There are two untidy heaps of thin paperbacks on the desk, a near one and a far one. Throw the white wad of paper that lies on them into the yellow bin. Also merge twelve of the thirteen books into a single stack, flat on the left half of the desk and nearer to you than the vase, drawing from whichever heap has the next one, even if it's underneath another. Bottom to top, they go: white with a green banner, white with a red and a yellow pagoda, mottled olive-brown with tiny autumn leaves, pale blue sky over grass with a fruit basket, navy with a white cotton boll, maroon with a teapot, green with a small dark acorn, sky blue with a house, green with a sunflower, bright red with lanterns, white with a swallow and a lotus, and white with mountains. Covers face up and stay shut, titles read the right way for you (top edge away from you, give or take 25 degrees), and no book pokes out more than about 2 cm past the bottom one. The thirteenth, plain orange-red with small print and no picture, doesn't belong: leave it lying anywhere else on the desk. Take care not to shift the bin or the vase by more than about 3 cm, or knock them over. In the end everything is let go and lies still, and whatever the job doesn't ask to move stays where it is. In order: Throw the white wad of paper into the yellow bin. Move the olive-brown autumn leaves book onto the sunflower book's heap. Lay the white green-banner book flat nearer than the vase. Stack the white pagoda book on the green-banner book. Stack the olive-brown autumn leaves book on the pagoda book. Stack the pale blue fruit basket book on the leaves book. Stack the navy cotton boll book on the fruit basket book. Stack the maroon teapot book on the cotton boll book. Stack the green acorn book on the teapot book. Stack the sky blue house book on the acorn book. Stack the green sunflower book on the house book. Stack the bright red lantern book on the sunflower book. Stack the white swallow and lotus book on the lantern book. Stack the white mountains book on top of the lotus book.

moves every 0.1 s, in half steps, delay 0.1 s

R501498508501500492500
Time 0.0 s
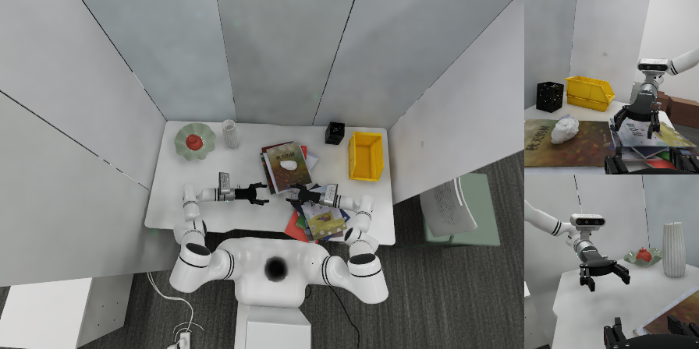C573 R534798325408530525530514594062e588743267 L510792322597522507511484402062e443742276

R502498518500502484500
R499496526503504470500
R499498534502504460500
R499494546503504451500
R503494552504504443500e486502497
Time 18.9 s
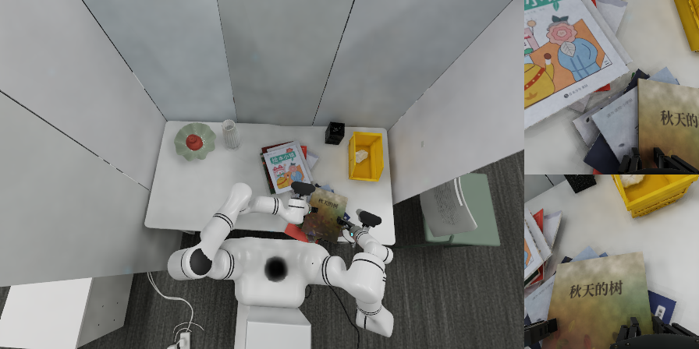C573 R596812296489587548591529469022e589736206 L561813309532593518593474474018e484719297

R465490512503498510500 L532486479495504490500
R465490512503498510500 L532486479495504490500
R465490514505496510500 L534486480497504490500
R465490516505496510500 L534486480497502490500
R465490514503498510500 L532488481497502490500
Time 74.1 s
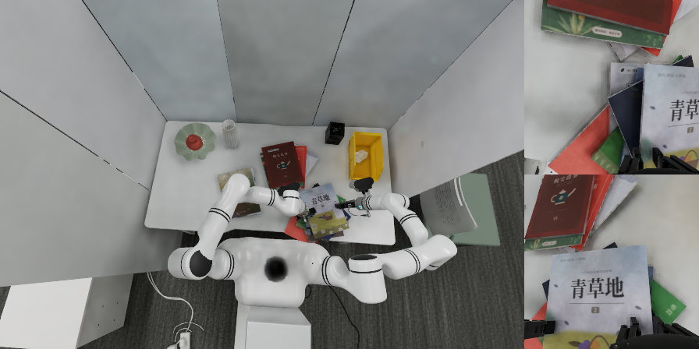C573 R594810312465592515591530529022e631708254 L558810299535594499589468531015e480709304

R449492491495498509500 L521482508501502490500
R437492494497498508500 L511482511501502490500
R419490498499496508500 L492482517501502488500
R408490501499498508500 L480482520503502488500
R394488509499498508500 L465484528503502488500
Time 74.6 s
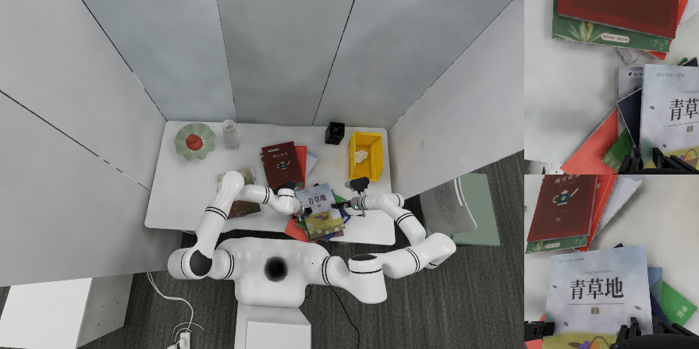C573 R588810313466593515592530527022e630708256 L552809300535594498590467529015e474709306

R385488512499500508500 L455482533503504486500
R367488518501500506500 L440484538503504486500
R359488520503498506500 L430484539503502486500e385514498
R352486523503496508500e449550555 L424484540501502486500e380516486
R349486521503500508500e437558557 L420484540501502488500
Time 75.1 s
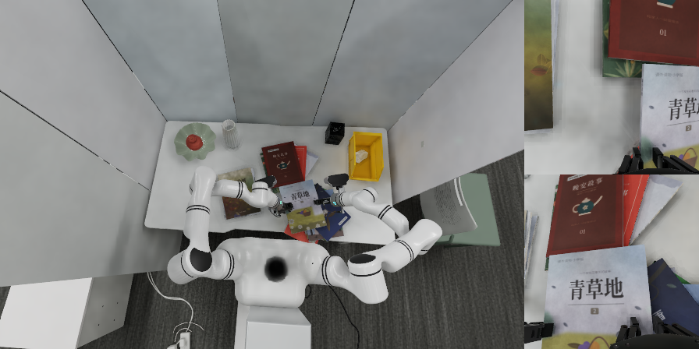C573 R567810317468594516593528522022e625713267 L531809306538593496590464524015e452709308

R345486520503500506500 L418484541501500488500
R347486520503498506500 L420484540501502488500e400496466
R347484520503498508500 L418486541501500488500e407500457
R347486518501500508500 L418488539501498488500
R345486518501498508500e390540545 L416490539501500488500
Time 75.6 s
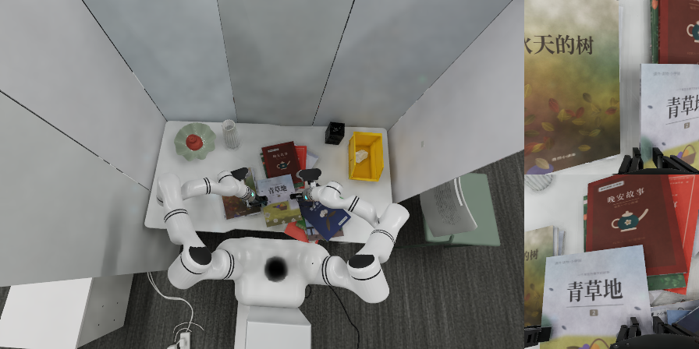C573 R540810324472594518595525516022e607723280 L503809313540591494590461518015e427708301

R345486516503498508500e383536536 L416490541501500490500
R344490510501500508500 L415492537501498490500
R346490510501500508500 L415494537501500490500
R354488509501498508500 L425496534501498490500
R364490506501498508500 L435498529499498492500
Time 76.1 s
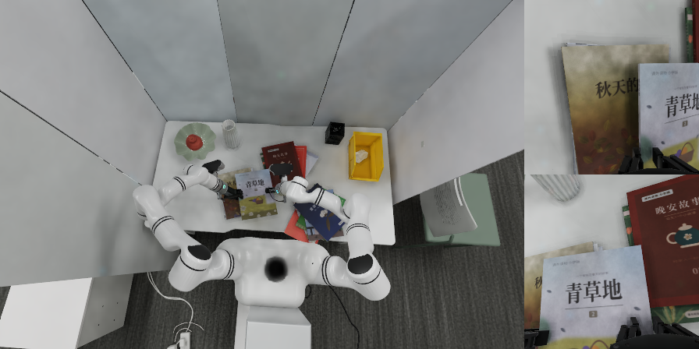C573 R515811330475595520597523512022e583728289 L478810321543590492590458513015e414707291

R380492504501498508500 L452500523499500492500
R392496501501498508500 L466502520499500492500e505524491
R415504497501496508500 L489510511499500490500e510528495
R429508493501496510500e456480506 L502518504499500492500
R447510491499496510500e475482509 L520516502499500492500
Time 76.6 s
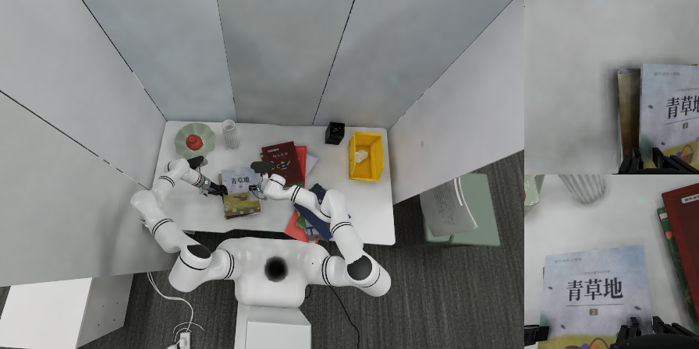C573 R497813334477595521597521510022e562725292 L460813326544590492590457512015e413711288

R455506495501496510500 L530514501501500492500
R461500496501498510500 L534504502501500492500
R459492490501496510500 L532496503499500492500
R459488490501496510500 L530492503499500492500
R461488490499496510500 L532490503501500492500
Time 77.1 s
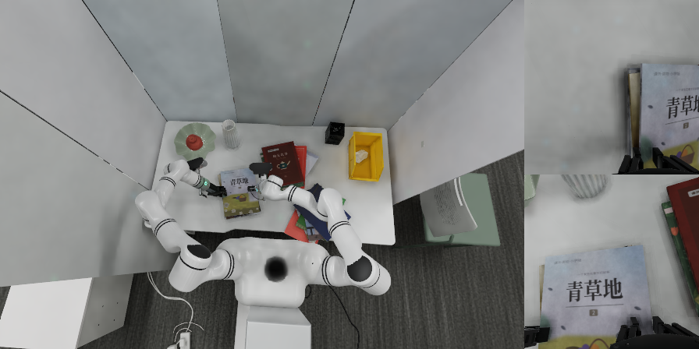C573 R495817334478595521597520510022e559723293 L458817326544590492590457512015e415714289

R461488490499496510500 L532490503501500492500
R459486490499498510500 L530490503501500492500
R459486490499498510500 L531490505501500492500
R459488488499498512500 L531490505501500492500
R459488488499496512500 L531490505501500492500
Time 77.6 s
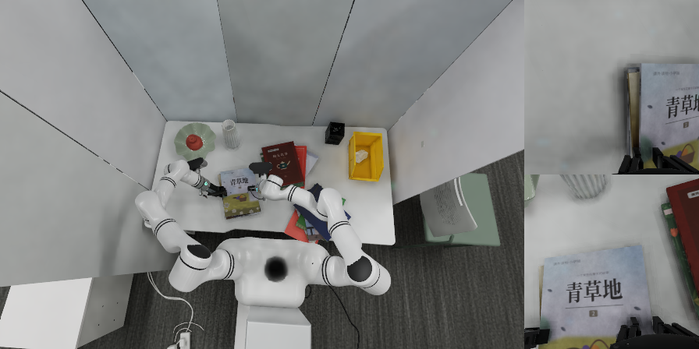C573 R495817334478595521597520510022e559723293 L458818326544590492590457512015e415714289

R459488488501496510500 L531490505501500492500
R459486490501498510500 L531490505501500492500
R459486490501496510500 L531490505501500492500
R461488490499496510500 L531490505501500492500
R461488490499496510500 L533490505501500492500
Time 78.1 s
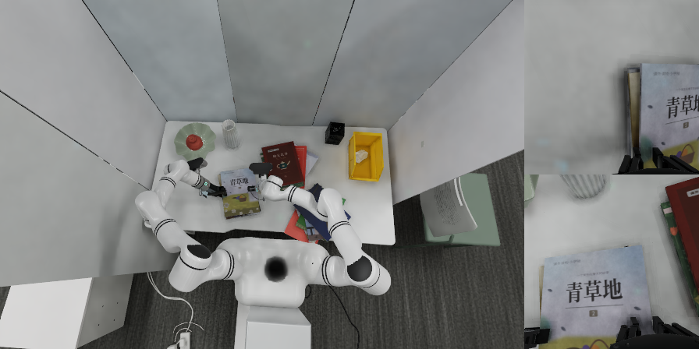C573 R495817334478595522597520510022e559724293 L458818326544590492590457512015e415714289

R473488493499496510500 L520490502501498492500
R488488497501496510500 L510490501501498492500
R500490502501498510500 L500492500501500492500
R511494507501500506500 L492496499
R515478505e528478519 L492476497
